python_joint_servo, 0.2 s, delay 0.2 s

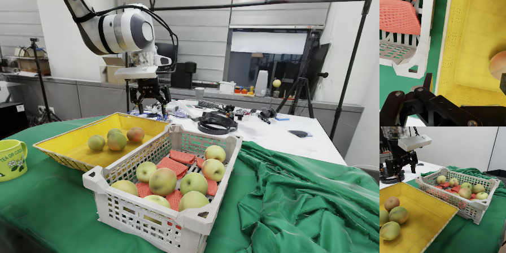R joints 13 30 -3 -107 -7 141 5, 651 100 157, 9 -10 -99, -20 97 -11, 88. Camera 93 -297 357, 86 38 -34, 42 -91 5
arm.servo_j([0.224, 0.528, -0.047, -1.870, -0.121, 2.464, 0.082])
arm.gripper.move(0.088)

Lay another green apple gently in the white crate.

arm.servo_j([0.252, 0.653, -0.001, -1.724, -0.045, 2.399, 0.163])
